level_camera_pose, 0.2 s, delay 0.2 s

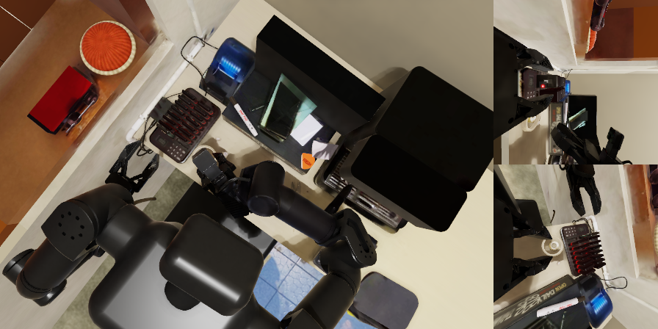R -115 1073 84, -33 84 43, 80 0 60, 44. L -304 1072 125, 59 -3 80, 80 0 -59, 63. Camera 1182, 0 100 7, 100 0 0
R471768271467584543580500560044 L424768281559497580580500441063

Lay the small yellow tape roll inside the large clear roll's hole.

done
